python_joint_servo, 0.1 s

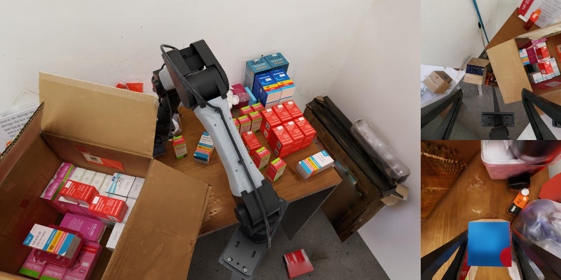R joints -28 147 98 -39 -32 -81, 447 -364 87, 28 45 -85, 82 -58 -4, 71. L joints 14 76 98 -85 6 11, 268 277 491, 45 1 -89, 3 -100 0, 98. Camera -21 -11 831, 32 -49 -81, -84 -54 -1
right.servo_j([-0.485, 2.571, 1.719, -0.677, -0.562, -1.414])
right.gripper.move(0.071)
left.servo_j([0.238, 1.335, 1.706, -1.485, 0.096, 0.188])
left.gripper.move(0.098)

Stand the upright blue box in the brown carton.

right.servo_j([-0.484, 2.570, 1.714, -0.678, -0.564, -1.412])
